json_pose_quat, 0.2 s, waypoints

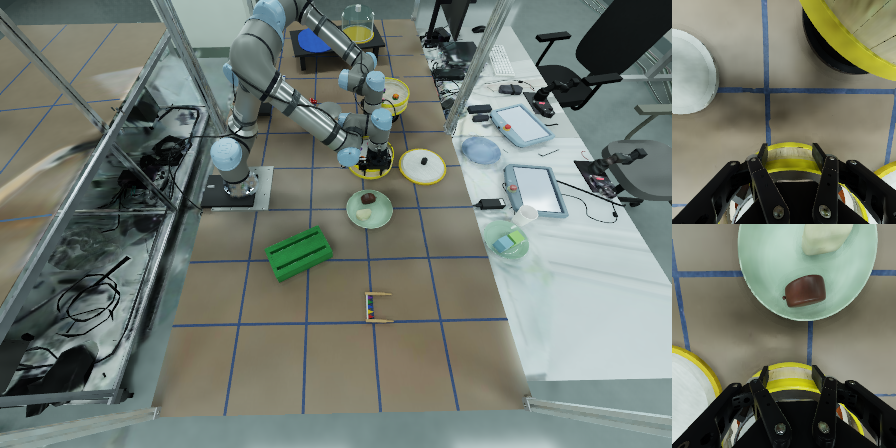R 593 -327 47, 0 0 -100, -100 -1 0, 71. L 591 -96 44, 0 1 -100, 100 1 0, 71. Camera 424 -1125 998, 0 49 -87, 100 -1 -1
{"right": {"position": [0.593, -0.327, 0.047], "rotation": [0.001, -0.710, 0.705, 0.001], "gripper": 0.071}, "left": {"position": [0.591, -0.096, 0.044], "rotation": [0.004, -0.705, -0.710, -0.002], "gripper": 0.071}}

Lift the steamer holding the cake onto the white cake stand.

{"right": {"position": [0.593, -0.327, 0.046], "rotation": [0.001, -0.709, 0.705, 0.000]}, "left": {"position": [0.592, -0.100, 0.043]}}
